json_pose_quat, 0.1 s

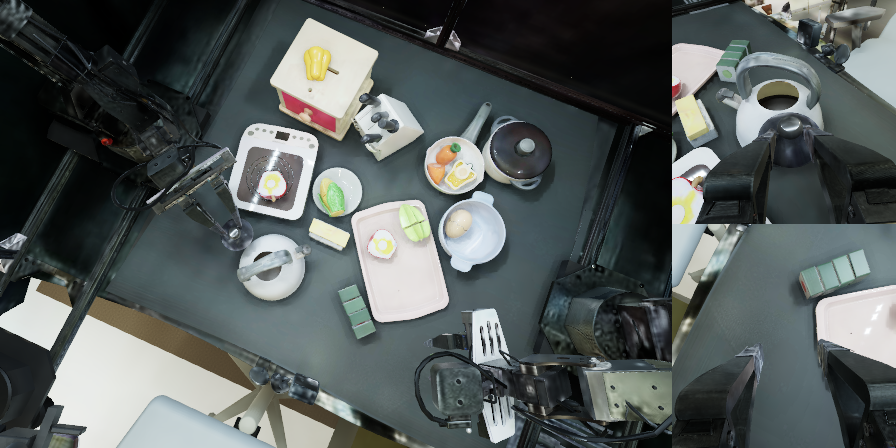R -168 -172 159, -26 47 -84, 88 47 -1, 41. L -106 209 107, -48 -81 -32, -86 51 -1, 19. Camera -120 8 721, 14 6 -99, 40 -92 0
{"right": {"position": [-0.168, -0.172, 0.159], "rotation": [0.243, -0.496, -0.822, -0.139], "gripper": 0.041}, "left": {"position": [-0.106, 0.209, 0.107], "rotation": [0.504, 0.398, -0.709, 0.290], "gripper": 0.019}}

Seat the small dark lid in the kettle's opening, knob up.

{"right": {"position": [-0.168, -0.173, 0.159], "gripper": 0.042}, "left": {"position": [-0.099, 0.201, 0.108], "rotation": [0.517, 0.361, -0.730, 0.263], "gripper": 0.015}}
